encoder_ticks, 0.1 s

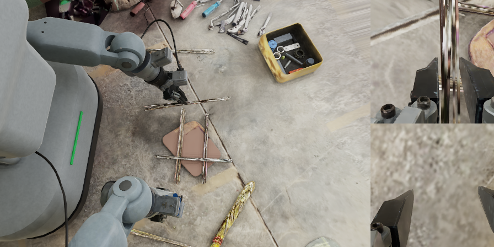R joints -29 45 -59 101 110 -7 58, 310 -171 77, 21 -2 -98, -10 -100 0, 49. L joints 90 -91 -33 -103 -11 43 1, 343 186 92, 54 -11 -83, 9 -98 19, 16. Camera 366 -182 979, -2 31 -95, 100 7 0
1716,2555,1371,3198,3296,1970,2712,49,3069,1017,1676,874,1922,2538,2060,16

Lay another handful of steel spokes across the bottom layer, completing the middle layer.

1695,2508,1364,3211,3282,1986,2672,50,3030,1080,1783,895,1780,2542,1899,0
